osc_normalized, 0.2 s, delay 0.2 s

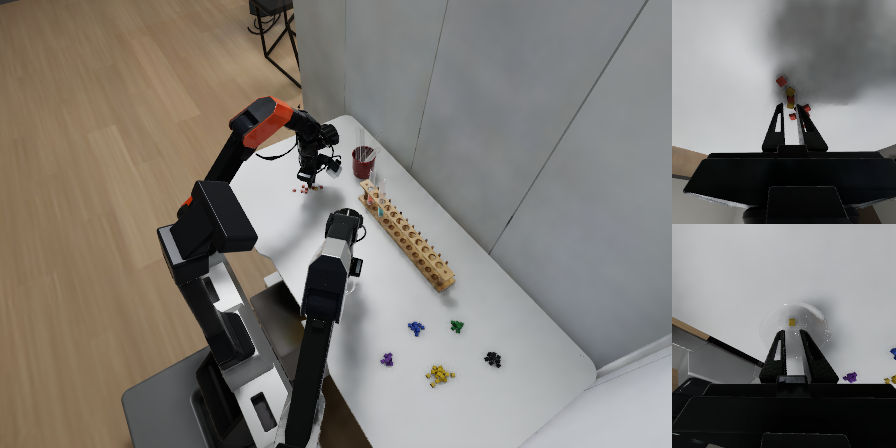R 293 5 49, 0 1 -100, 74 -67 -1, 17. L 387 376 25, 1 0 -100, -75 -66 -1, 16. Camera 42 -425 1025, 27 50 -82, 87 -49 -1

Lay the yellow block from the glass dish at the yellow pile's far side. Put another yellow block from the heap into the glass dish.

[-0.004, 0.002, -0.047, 0.000, 0.000, 0.000, 0.64, -0.010, 0.008, -0.011, 0.000, 0.000, 0.000, 0.65]
